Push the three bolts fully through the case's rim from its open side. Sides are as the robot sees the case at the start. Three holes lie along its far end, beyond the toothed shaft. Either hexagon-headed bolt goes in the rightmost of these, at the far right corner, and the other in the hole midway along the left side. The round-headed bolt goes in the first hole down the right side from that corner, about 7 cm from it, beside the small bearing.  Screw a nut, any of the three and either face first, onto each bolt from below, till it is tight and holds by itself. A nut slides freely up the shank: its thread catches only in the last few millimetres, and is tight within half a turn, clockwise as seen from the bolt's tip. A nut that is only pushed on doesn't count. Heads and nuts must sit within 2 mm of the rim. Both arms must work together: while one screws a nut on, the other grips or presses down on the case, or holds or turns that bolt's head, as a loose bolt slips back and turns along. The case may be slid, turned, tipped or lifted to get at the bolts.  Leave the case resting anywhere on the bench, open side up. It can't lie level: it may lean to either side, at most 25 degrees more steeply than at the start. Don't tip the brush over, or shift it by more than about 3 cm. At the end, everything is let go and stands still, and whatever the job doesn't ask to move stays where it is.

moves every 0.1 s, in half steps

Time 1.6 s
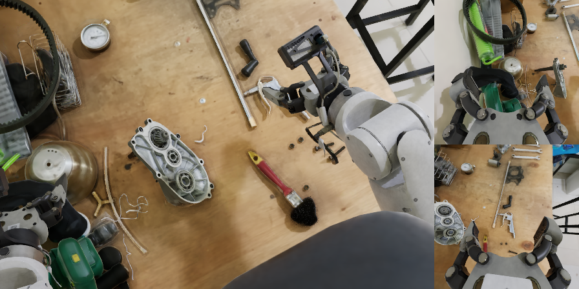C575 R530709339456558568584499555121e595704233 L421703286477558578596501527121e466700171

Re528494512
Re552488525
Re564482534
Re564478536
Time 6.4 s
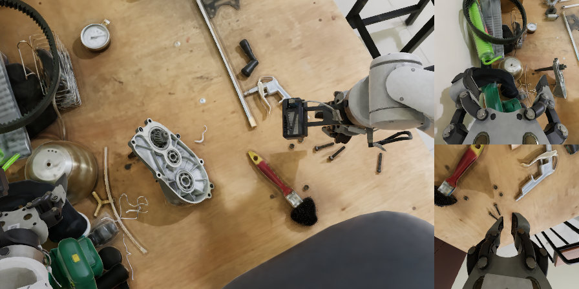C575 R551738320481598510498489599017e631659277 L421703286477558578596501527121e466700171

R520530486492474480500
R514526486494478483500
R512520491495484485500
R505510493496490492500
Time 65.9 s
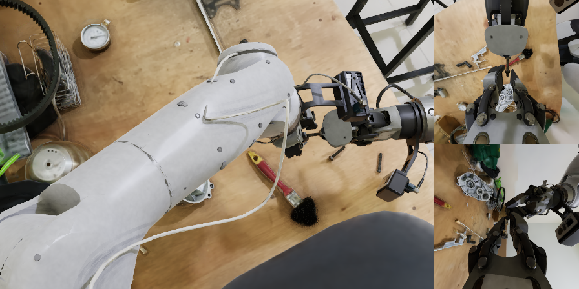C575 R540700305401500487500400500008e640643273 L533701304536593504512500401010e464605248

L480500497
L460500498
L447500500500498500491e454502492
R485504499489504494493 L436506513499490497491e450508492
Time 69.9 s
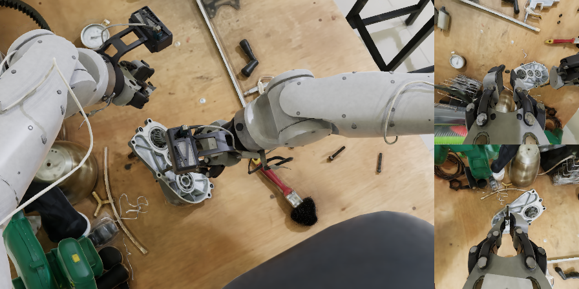C575 R481721297425564481476500597008e603654298 L469710330536589527563497423010e436618243

R504516501
R504512501
R503508499
hold
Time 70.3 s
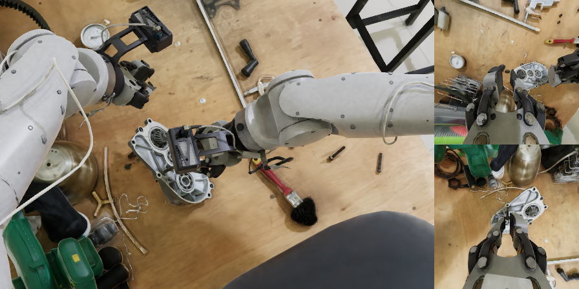C575 R481723297425564481476501597008e602655298 L469710330536589527563497423010e436618243

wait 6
R496502499
R491506497
R490506498
R492506499
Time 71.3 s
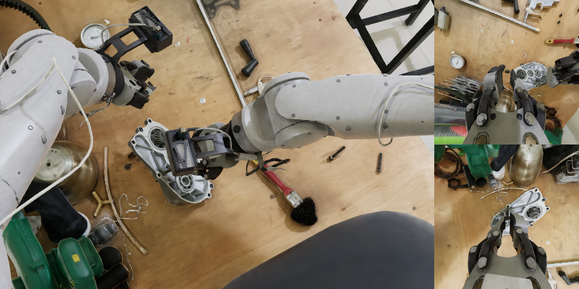C575 R480724297425564480475501597008e601655298 L469710330536589527563497423010e436618243

R490508498
R492506499
R496504501
hold
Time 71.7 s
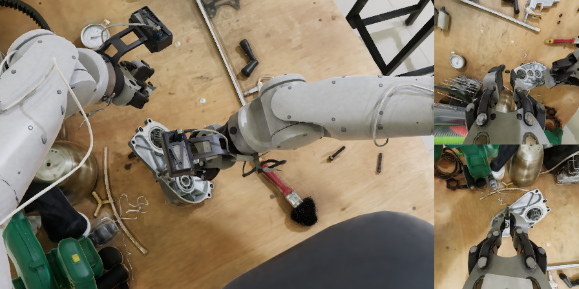C575 R478725296425564480475501597008e600656299 L469710330536589527563497423010e436618243

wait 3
R497500501
R497502501
R498504499
R498504499
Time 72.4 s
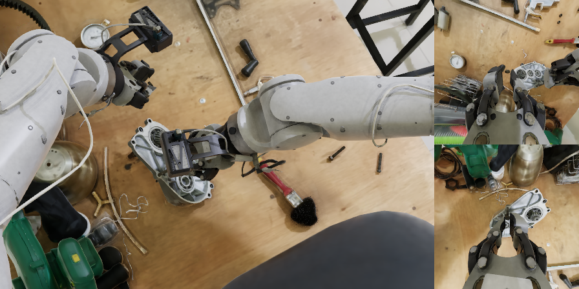C575 R478725296425564481476501597008e599656299 L469710330536589527563497423010e436618243

R498504499
R500504500
R500504500
R498504499499500496493
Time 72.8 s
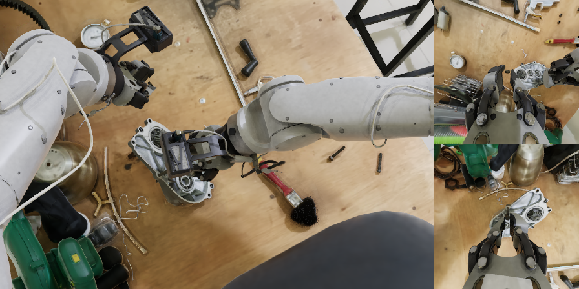C575 R478726296425564481476501597008e599656299 L469710330536589527563497423010e436618243

R496502501502500490493
R496500501504500489493
R494500500505500487493
R494500500504500484493
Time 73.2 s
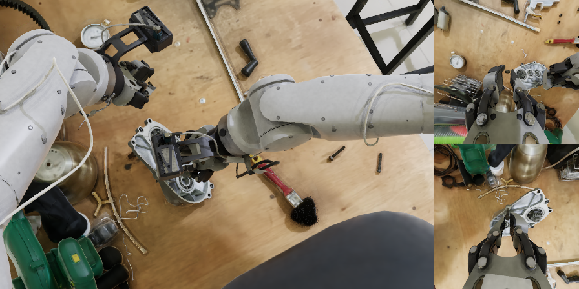C575 R477726296431570482476501597008e596655300 L469710330536589527563497423010e436618243

R496500499503500491493
hold
hold
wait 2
R496504501501500498493
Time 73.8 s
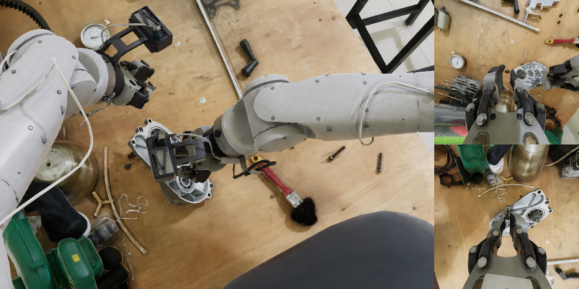C575 R476726296433572483476501597008e594655300 L469710330536589527563497423010e436618243

R490508498502500494493
R486514497502500494493
R484516496
R484518496501500496493
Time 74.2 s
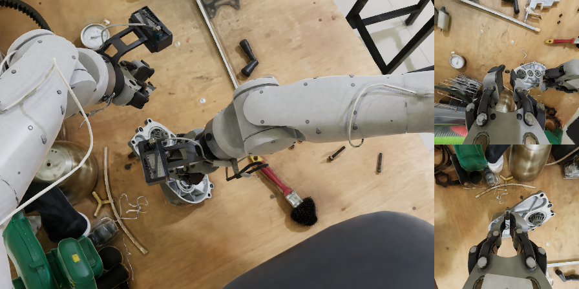C575 R474729295435575484476500597008e590655301 L469710330536589527563497423010e436618243

R485520495502500494493
R487518495
R491514497
R504508495
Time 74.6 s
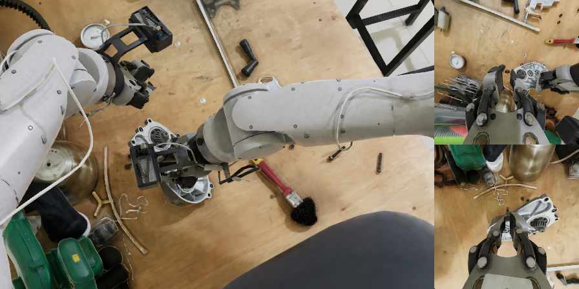C575 R472731295437576484476500597008e587656301 L469710330536589527563497423010e436618243

R516504491
R521504489498498499493
R524506485
R519506490
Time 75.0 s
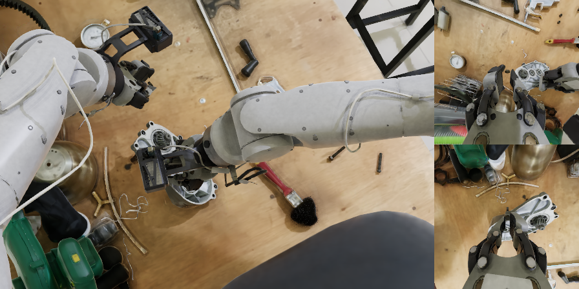C575 R474731293436575484475500597009e589656301 L469710330536589527563497423010e436618243

R511508493
R506508496530466506493
R506508496558430515493
R508506496567418514493
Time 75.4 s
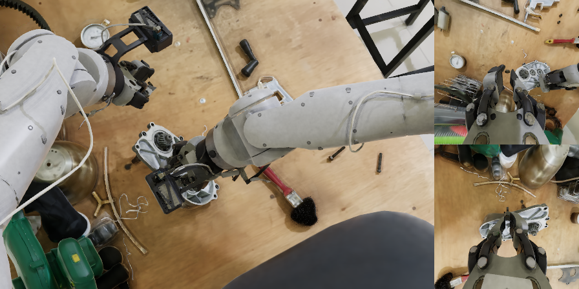C575 R475731293435575484447471579008e589653302 L469710330536589527563497423010e436618243

R508506496567418514493
R506506496567418514493
R506506496565420513493
R506506496565420513493e485470507
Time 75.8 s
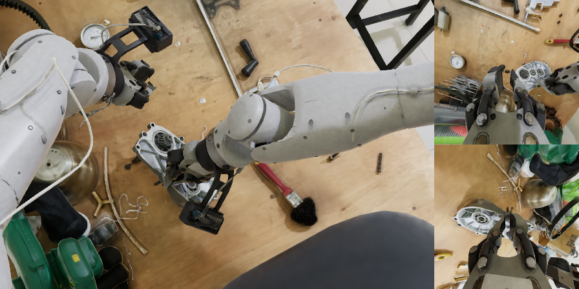C575 R475732293436575484423437512008e587647303 L469710330536589527563497423010e436618243

R506506496567418514493e483468506
R506504500536452517493
R507504505504484518493
R510504512492490521493
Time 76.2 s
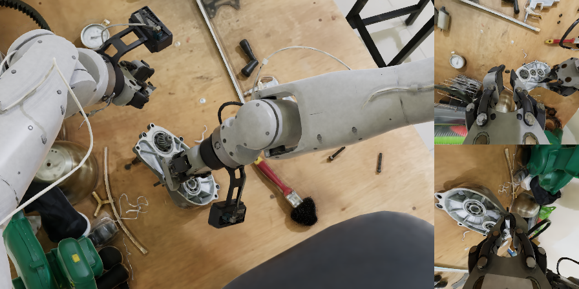C575 R476731293430569480436427475008e587645304 L469710330536589527563497423010e436618243

R513502517492488523493
R513504524490486522493
R515504524491484520493
R511504528493484514493
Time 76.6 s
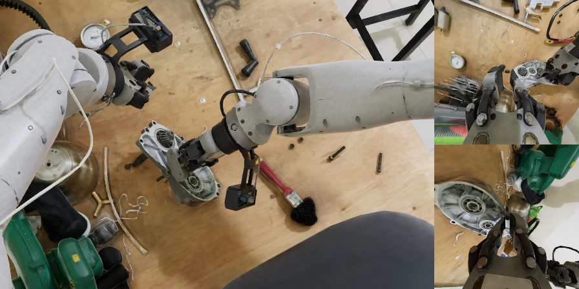C575 R477730296423555466452416473008e589649303 L469710330536589527563497423010e436618243

R509504529493484512493
R505502527493484512493
R504502531494488511493
R502504524498494506493
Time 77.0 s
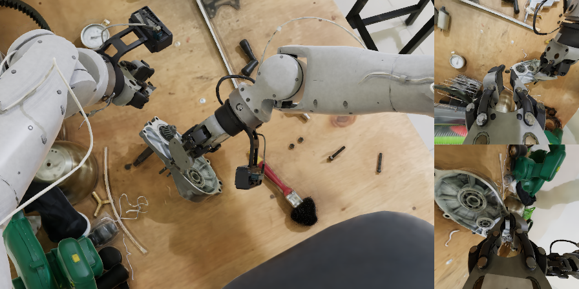C575 R478730300423546455463411472008e585653302 L469710330536589527563497423010e436618243

R501506520499496504493
R502506518497494503493
R503506520497494501493
R503506516
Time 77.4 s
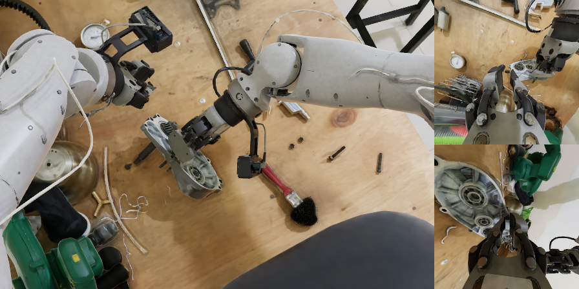C575 R479729303424543451467410472008e581655302 L469710330536589527563497423010e436618243

R503506514501496498493
R503506514
R504508518501496498493
R503508514501496498493
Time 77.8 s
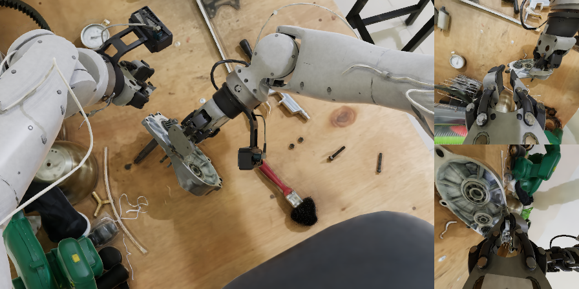C575 R479729306426543448468410470008e579656301 L469710330536589527563497423010e436618243

R504508508
R504508501
R504506499
R504506499
R504508499
R504506499
R504506499
R504506499
R504506499
R504506501
R504506501
R504506499
R504506499
R504506499
R504506499 Le523480508
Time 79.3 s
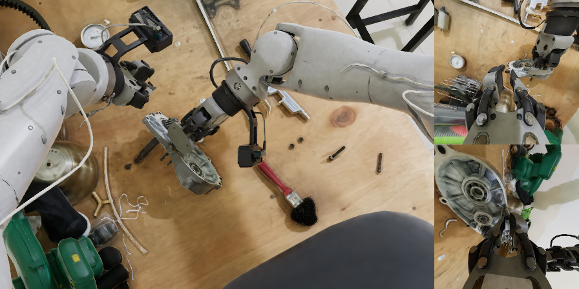C575 R479729307426544448468410470008e578656301 L470710330537589527563497423010e438617243

R504506499 Le545464516
R504506499 L492500499e560460517
R504506499 L491500501e566466518
R504506499 L499494504e576470519
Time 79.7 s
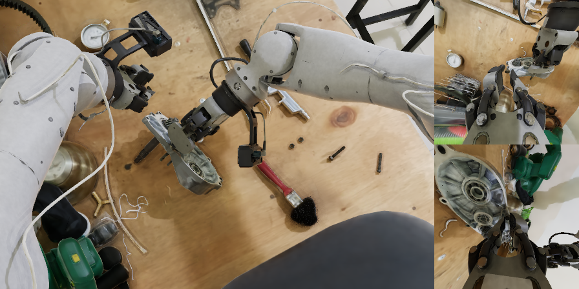C575 R479729307426544448468410470008e578656301 L469712328536590525563496422010e446612246

R504506499 L505486510e587474519
R504506499 L498484512
R504506499 L494484511
R504506499 L500484511
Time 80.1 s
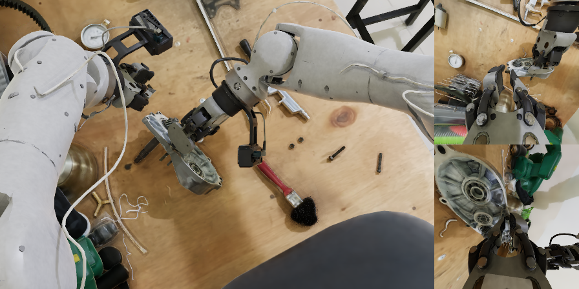C575 R479729307426544448468410470008e578656301 L470711329536590526563497422010e453610248

R504506499 L502490507
R504506499 L495496502
R504506499 L490498503
R504506499 L495498502
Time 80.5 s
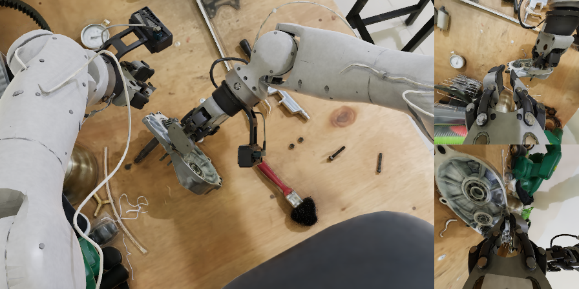C575 R479729307426544448468410470009e578656301 L469710330536589527563497423010e455609248

R504506499
R504506499
R504506499
R504506499
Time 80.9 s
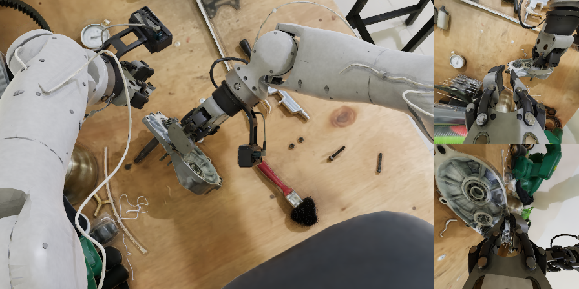C575 R479729307426544448468410470009e578656301 L469710330536589527563497423010e455609248

R504506499
R504506499
R504506499 L499512472500502494491
R504506499 L501526445501504485491
R504506499 L495528445498502487491
R504506499 L495526445498502487491e454498485
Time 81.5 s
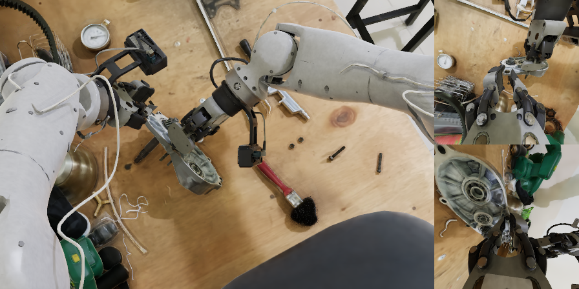C575 R479729307426544448468410470009e578656301 L469714321544586527561493421010e451608247

R504506499 L497528439502506484491e447502481
R504506499 L500524447499504485491
R504506499 L501526445499502485491
R504506499 L500528441502504484491
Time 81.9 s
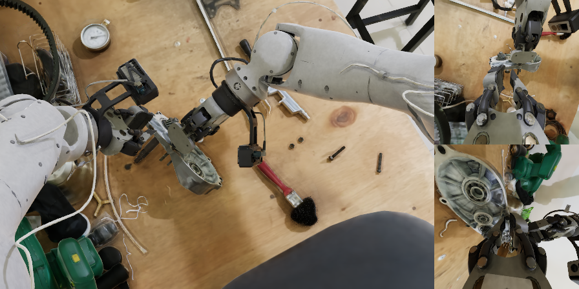C575 R479729307426544448468410470009e578656301 L469719311554580526557488419010e443609244

R504506499 L499528444498504487491
R504506499 L499532451499504485491
R504506499 L499536455502506482491
R504506499 L498532463500502487491
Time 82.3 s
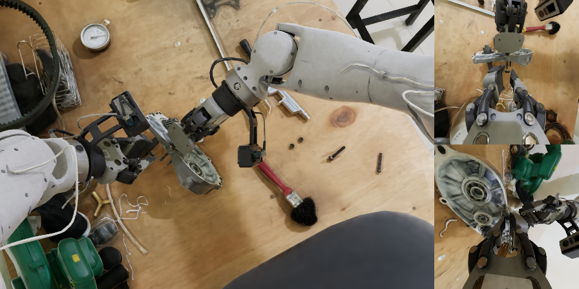C575 R479729307426544448468410470009e578656301 L469724302563574525552483416010e436613242

R504506499 L499532485500502487491
R504506499 L501532496501504485491
R504506499 L501538498501504485491
R504506499 L501522498501502492491
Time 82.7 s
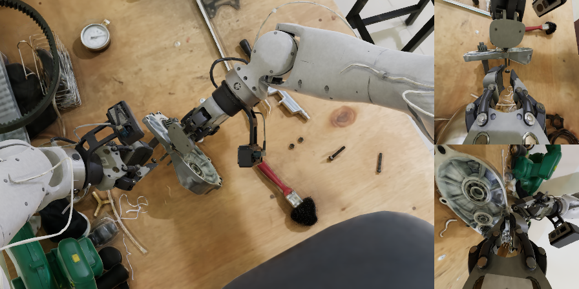C575 R479729307426544448468410470009e578656301 L469730300571567523548479415010e433624242

R504506499 L501518498500500494491
R504506499 L502516501501502492491
R504506499 L501520498500502494491
R504506499 L498518499502502494491
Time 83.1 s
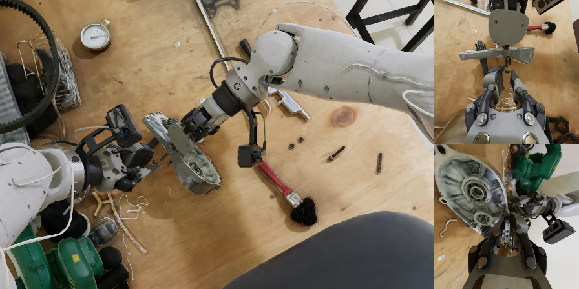C575 R479729307426544448468410470009e578656301 L470733300574563523546477414010e433629242

R504506499 L500514500500502494491
R504506499 L501516498500502494491
R504506499 L501516498
R504506499 L501510498
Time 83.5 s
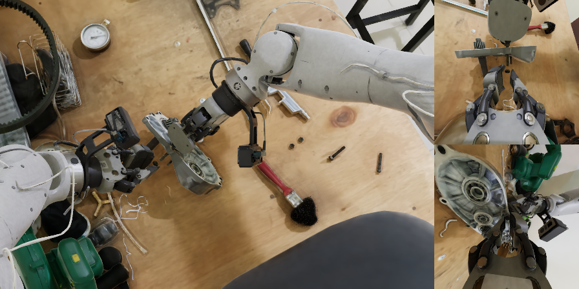C575 R479729307426544448468410470009e578656301 L470736300576561522544476413010e433634241

R504506499
R504506499
R504506499
R504506499
R504506499
R504506499
R504506499
R504506499
R504506499
R504506499
R504506499
R504506499
R504506499 L506498502498496499491
R504506499 L511494506496494501491
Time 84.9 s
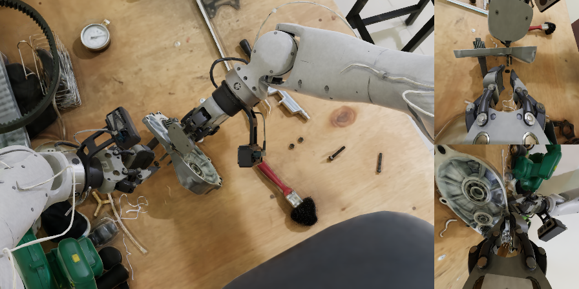C575 R479729307426544448468410470009e578656301 L470736300576561523545475414010e433634241

R504506499 L511490506
R504506499 L511490506
R504506499 L506494502
R504506499 L504494501
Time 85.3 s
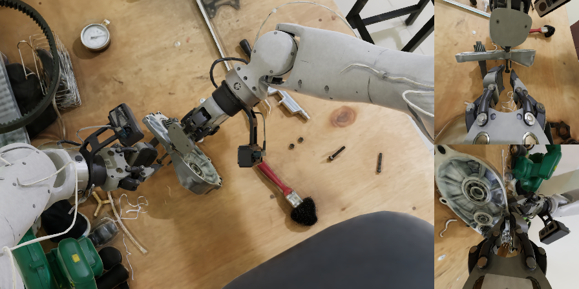C575 R479729307426544448468410470009e578656301 L471735301576561523546475415010e433633242

R504506499 L504498501
R504506499 L506500502
R504506499 L505500504
R504506499 L505502504
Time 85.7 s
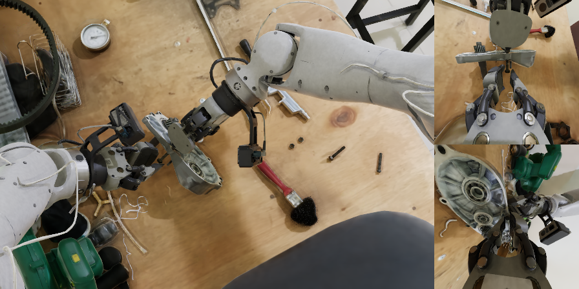C575 R479729307426544448468410470009e578656301 L472735301576561523546475415010e433632242

R504506499 L502500505
R504506499 L501498504
R504506499 L503498503
R504506499 L506496502
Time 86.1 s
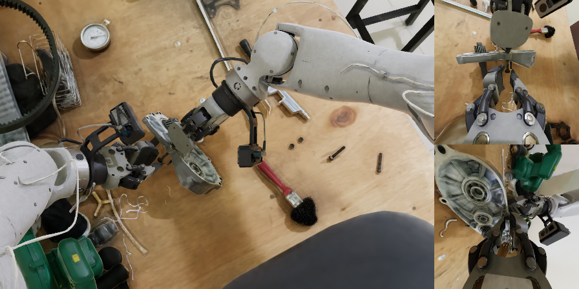C575 R479729307426544448468410470009e578656301 L472735302576561523546474415010e434633242

R504506499 L504496501
R503506499 L504498501
R503506499
R504506499
R504506499
R504506499
R504506499
R504506499
R504506499
R504506499
R504506499
R504506499
R504504499
R504504499 L505496504510492508491
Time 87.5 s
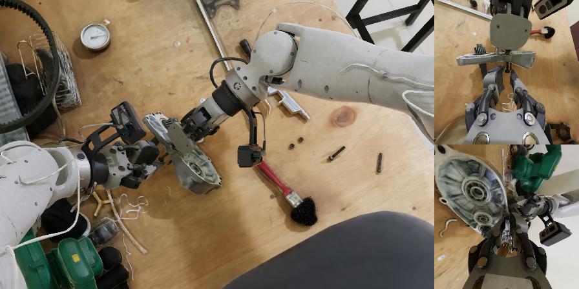C575 R479729307426544449468410470009e578656301 L472734302575562525548477415010e434631242

R504506499 L508494507522486516491
R502506494 L511492504525486518491
R503504492 L511490504524486517491
R503504492 L509494499514490509491
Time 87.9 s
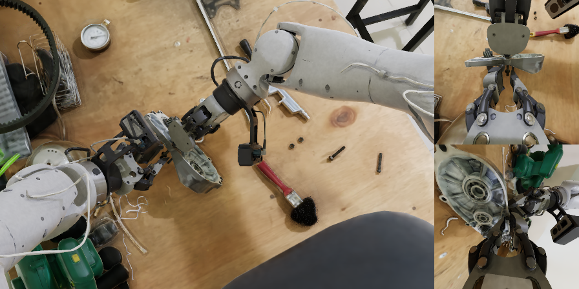C575 R479729307426544449468410470009e578656301 L474733304563564543558498418010e433623242

R503506492 L509494499
R502504494 L506496502
R503504497 L507494505
R503504499 L507494505
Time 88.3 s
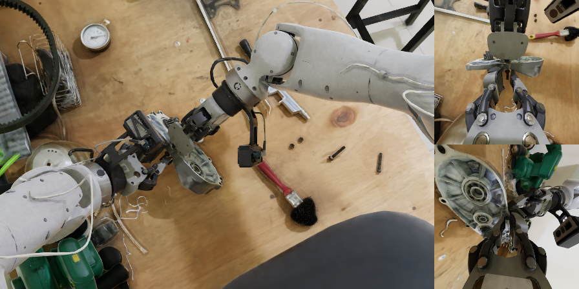C575 R479730307426544448468410470009e578656301 L475733304562564544558499419010e433622242

R503504499 L505496504
R503504499 L505496504
R503504499 L505496504
R503504499 L503496503
R503504499 L503496503
R503504499 L503496503
R503504499 L503496503
R503504497 L503498503
R503504497 L504498501
R501504496
R501504496
R501504496
R501504496
R501504496480510484493
R501504496462522471493
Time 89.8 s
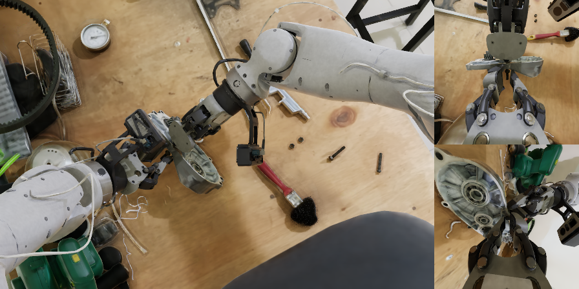C575 R479730307427544448459411481008e578656301 L476732305562565544558499419010e433622242

R501504496454526468493
R501504496454526468493
R501504496456526469493
R499504497457528467493
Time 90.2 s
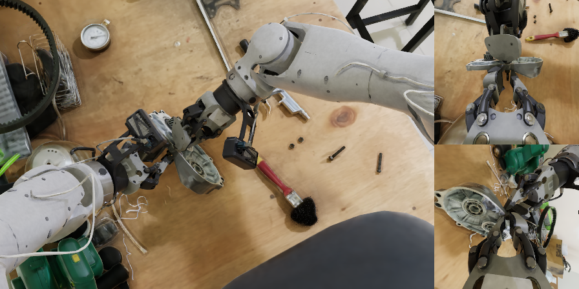C575 R479729307427544448439423520008e578657301 L476732305563564544558499419010e434621242

R499504497457528467493
R499504497456526469493
R499504497456528469493
R499504497457528467492 L496502501
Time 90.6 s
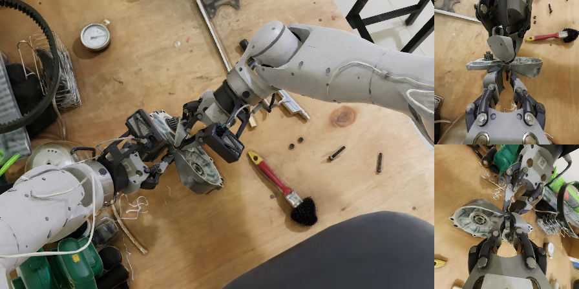C575 R479729307427544448432452555009e578657301 L476732305563564544558499419010e434621242

R499504497457528467492 L496502501
R499504497458526470492 L496502501
R499504497458526470492
R499504497457528467492
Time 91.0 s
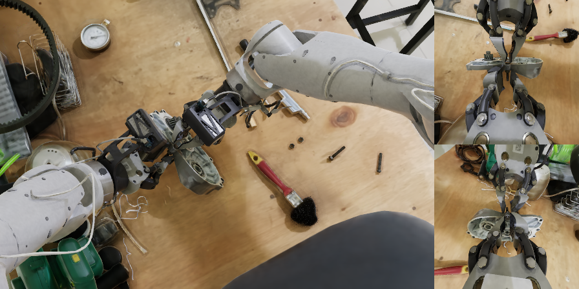C575 R479729307427544448439491579009e579658300 L476732305563564544558499419010e434621242

R499504497457528467492
R499504497456526469492e488486504
R499504497456526469492e467454514
R499504497459522466492
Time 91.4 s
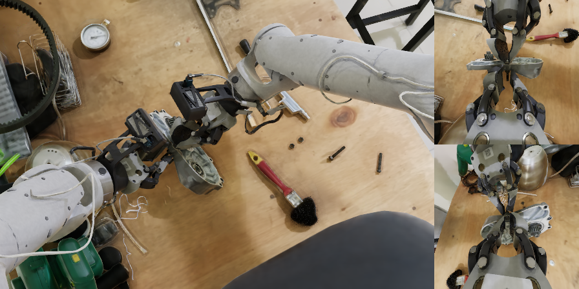C575 R479729307425542449459531586009e577656301 L476732305563564544558499419009e434622242

R501504496460522464492
R501504496455522465492
R499504496473512480492
R499504496489504494491
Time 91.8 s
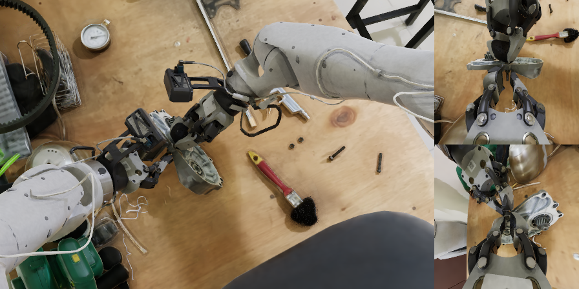C575 R479729307426544448477556580010e576654302 L476732305563564544558499419009e434622242

R499504496
R499502497
R499502497
R499504496e495492502
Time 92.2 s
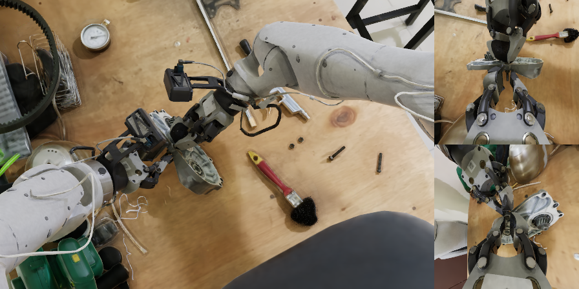C575 R479729307426544448477556579010e576655302 L476732305563564544558499419009e434622242

R499504496e495492502
R499504497
R499502497
R499502497e495492502
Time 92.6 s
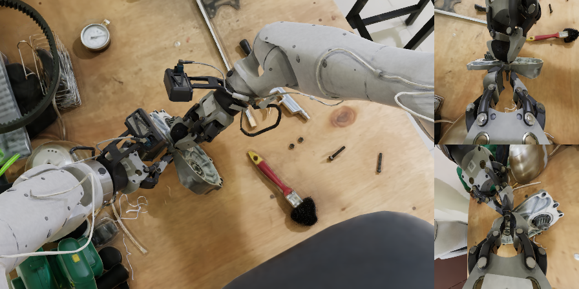C575 R479729307427544448477556579010e576655302 L476732305563564544558499419009e434622242

R499504497e495490502
R499504497e495490502
R499502497
R499502497
